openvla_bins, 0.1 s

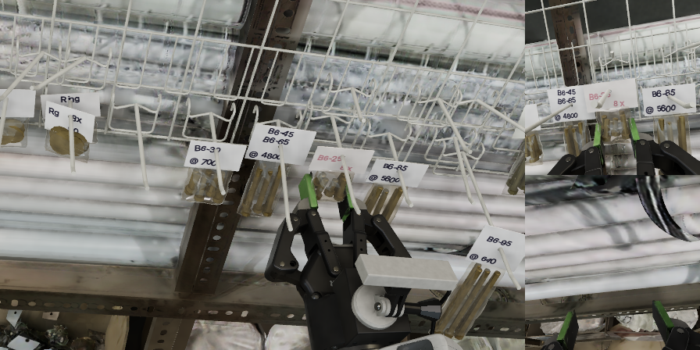R 429 134 1148, -26 -21 94, 95 9 29, 88. L 58 13 902, -14 -87 48, 95 3 32, 32. Camera 1454, 25 -68 -69

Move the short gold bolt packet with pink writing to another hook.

128 128 128 128 128 128 255 128 128 128 128 128 128 0
